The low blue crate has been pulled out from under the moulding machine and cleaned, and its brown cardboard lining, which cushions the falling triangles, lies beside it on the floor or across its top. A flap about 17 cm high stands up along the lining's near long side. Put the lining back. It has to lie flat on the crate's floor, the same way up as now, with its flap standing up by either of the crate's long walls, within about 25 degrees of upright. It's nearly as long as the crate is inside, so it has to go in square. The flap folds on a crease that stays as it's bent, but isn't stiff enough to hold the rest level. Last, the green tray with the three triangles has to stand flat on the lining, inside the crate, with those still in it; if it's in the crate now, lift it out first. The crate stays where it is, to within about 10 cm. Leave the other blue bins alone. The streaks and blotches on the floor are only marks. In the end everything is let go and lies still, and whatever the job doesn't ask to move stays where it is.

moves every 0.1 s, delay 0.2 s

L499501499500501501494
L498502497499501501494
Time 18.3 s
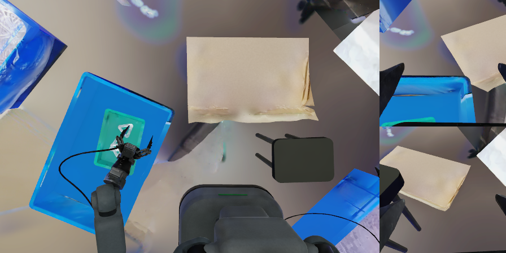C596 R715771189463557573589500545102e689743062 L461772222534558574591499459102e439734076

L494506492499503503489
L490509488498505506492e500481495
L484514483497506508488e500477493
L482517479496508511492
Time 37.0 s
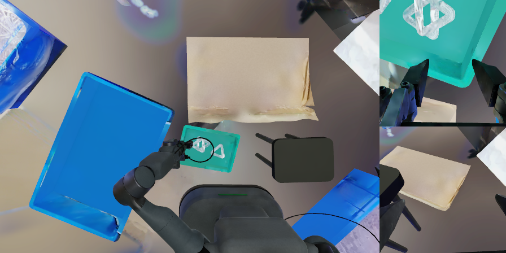C596 R715771189463557573589500545102e689743062 L511871194531595502405531490053e458714178

L532465518492483495507
L533468518492484495500
L533471517492484495500
L534479516493484495500
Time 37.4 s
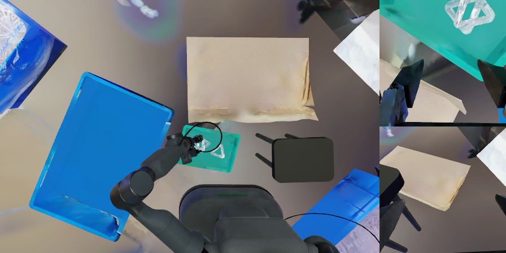C596 R715771189463557573589500545102e689743062 L524857200537593498414534463063e458709177

L534485515495485494500
L534495512495486494500
L533501510495486494500
L534504510495486494500
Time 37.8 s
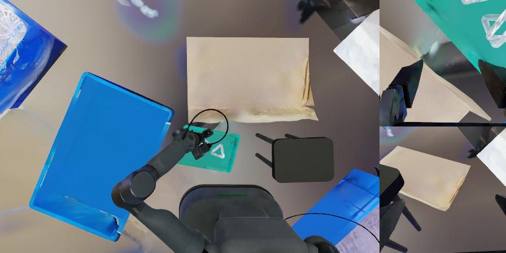C596 R715771189463557573589500545102e689743062 L538851205545589499428536441064e460709179

L535505510496485494500
L535506510496486494500e505523506
L535506509495486494500e506524506
L535506511495485494500
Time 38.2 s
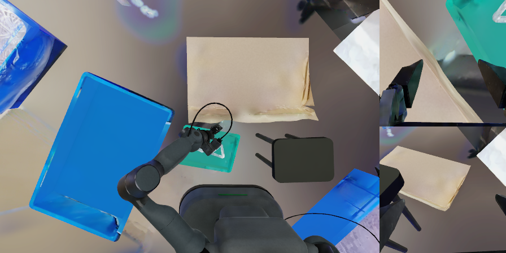C596 R715771189463557573589500545102e689743062 L552852209552585503445537425064e463716182

L536505510496486493500
L535505509496486493500
L534506510496485494500
L535506510496486494500e520515512
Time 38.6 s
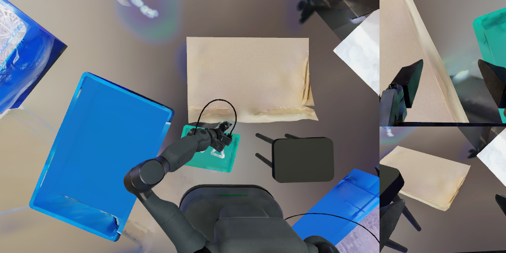C596 R715771189463557573589500545102e689743062 L567855212558581509466535413064e467725185

L531505508496488494500e522510513
L520504506498492497500
L514505505498493498500
L515503505498493497500
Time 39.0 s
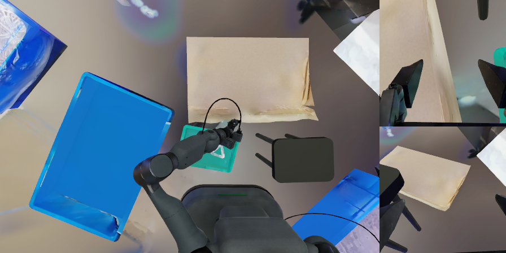C596 R715771189463557573589500545102e689743062 L579856216562577516484532407064e473730189

L515502505498494497500e516500509
L511503504498495498500e518495510
L505502503
L502502503500498500500
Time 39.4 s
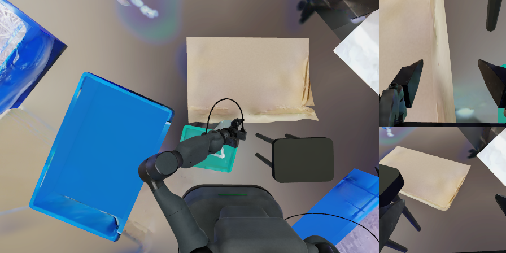C596 R715771189463557573589500545102e689743062 L586857217564575519494529405064e477733190

L505501504500497499500
L507501503499496499500e514495507
L507502503499496499500e517493509
L504501502
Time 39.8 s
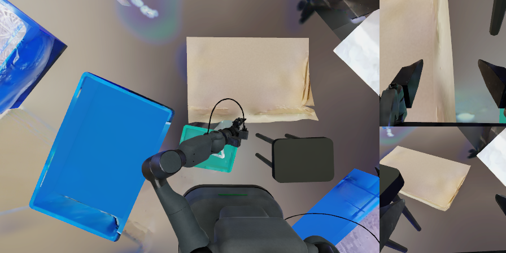C596 R715771189463557573589500545102e689743062 L587857218564574521499528404064e481732192

L501502503
L502501503500499499500
L501500502e508495504
Le508494504
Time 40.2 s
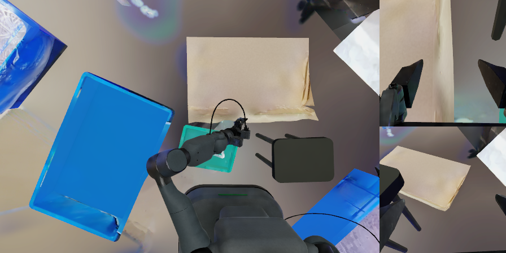C596 R715771189463557573589500545102e689743062 L589858218564574521500528404064e485731194

L498500501
L498501501
hold
hold
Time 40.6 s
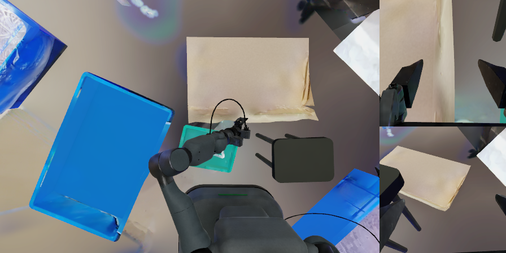C596 R715771189463557573589500545102e689743062 L589858218564574522500528404064e486730195

L503503502
L506507503
L515516505
L522523507e530517507
L522524507501500500500e531517506
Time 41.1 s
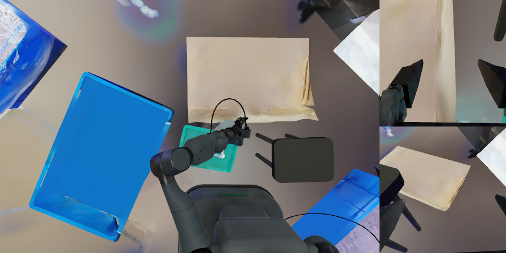C596 R715771189463557573589500545102e689743062 L592861220564574522500528404064e490732196

L516521507
L511518506
L510513505
L509509504
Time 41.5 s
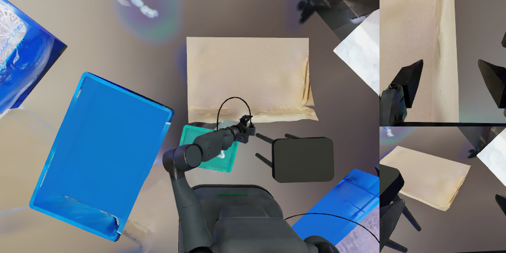C596 R715771189463557573589500545102e689743062 L599869222564574522500529404064e499739197

L508508503
L507507502
L506506502
L505504502e509501501
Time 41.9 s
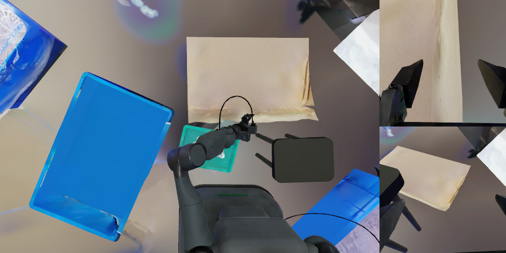C596 R715771189463557573589500545102e689743062 L602873223564574523500529404064e502742197

L505504501e510501501
L504505501
L504505503
L503504501500500500460
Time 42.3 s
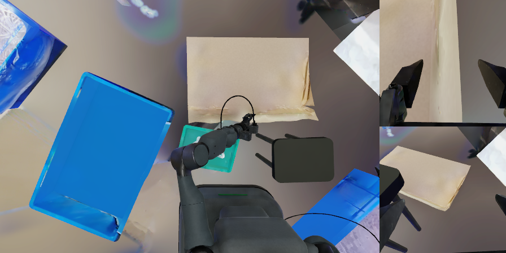C596 R715771189463557573589500545102e689743062 L604874223564574523500529404064e505743197

L501501500500500500460
L500500500500500500460
L500500499500500500465
L501500499500500500477
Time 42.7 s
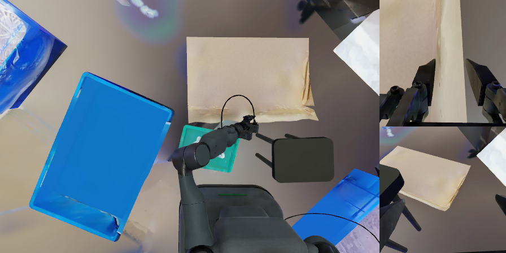C596 R715771189463557573589500545102e689743062 L604875224564574523501529404024e506744197

L500500499500500500486
L500500499500500500486
L500500499500500500486
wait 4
L500497500
L500495500
L500485502
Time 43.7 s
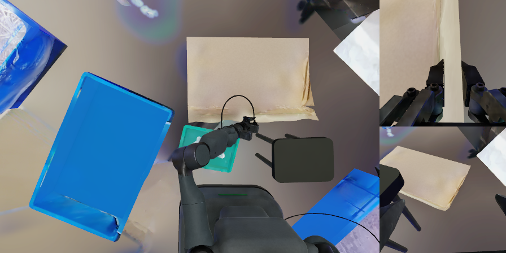C596 R715771189463557573589500545102e689743062 L604875223564574523501529404015e506743197

L501477504
L502465505
L503459505
L503452506
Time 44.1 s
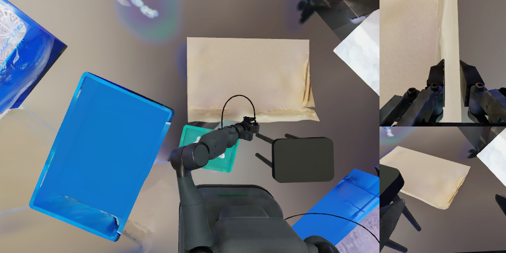C596 R715771189463557573589500545102e689743062 L604867224563574523501529404014e503737198

L503448506
L504442509502500499490
L504439510e476466495
L503436513e474468492
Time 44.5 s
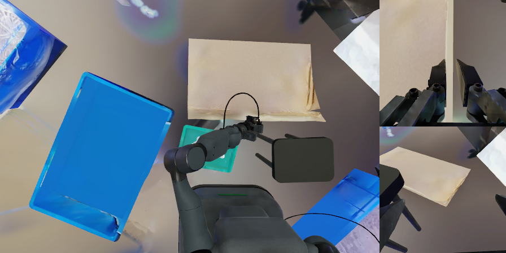C596 R715771189463557573589500545102e689743062 L604848226563574523501529404013e497723198

L503435515502500499490
L505435518
L504436519
L503437523503500499490e485471489
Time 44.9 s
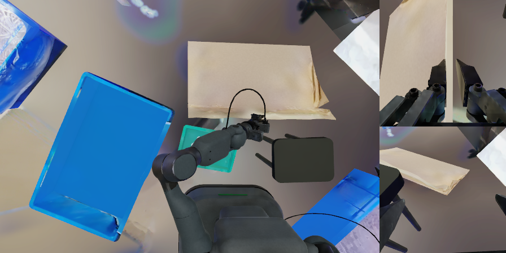C596 R715771189463557573589500545102e689743062 L604825231563574524501530405012e490710196

L502437527503500499490e486474489
L502438529503500499490
L502438532503500499490
L501439536503499499490
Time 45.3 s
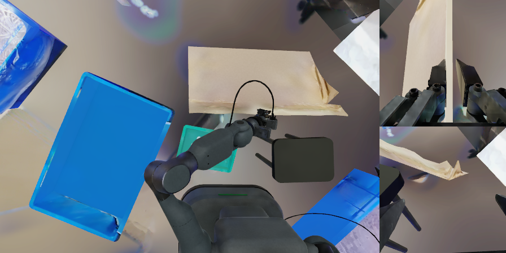C596 R715771189463557573589500545102e689743062 L604802238563574524499531405012e486698192

L501440537504499499490
L500440532504499499490
L499440525503499499490
L493439515503497499490e488481486
